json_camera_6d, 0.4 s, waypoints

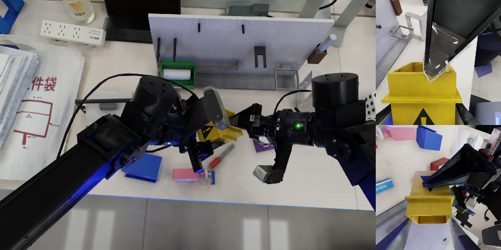R 98 -2 570, -77 -5 63, -62 -14 -77, 52. L 56 12 600, 79 3 62, 27 88 -39, 55. Camera 759, 1 -31 -95
{"right": {"position": [0.098, -0.002, 0.570], "rotation": [-0.132, 0.988, -0.079, -0.619, -0.145, -0.772], "gripper": 0.052}, "left": {"position": [0.056, 0.012, 0.600], "rotation": [0.554, -0.471, -0.686, 0.269, 0.882, -0.388], "gripper": 0.055}}

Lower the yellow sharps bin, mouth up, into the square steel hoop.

{"right": {"position": [0.146, -0.020, 0.577], "rotation": [-0.156, 0.987, 0.041, -0.799, -0.102, -0.592], "gripper": 0.040}, "left": {"position": [-0.021, 0.017, 0.559], "rotation": [0.526, -0.529, -0.666, 0.393, 0.846, -0.361], "gripper": 0.066}}
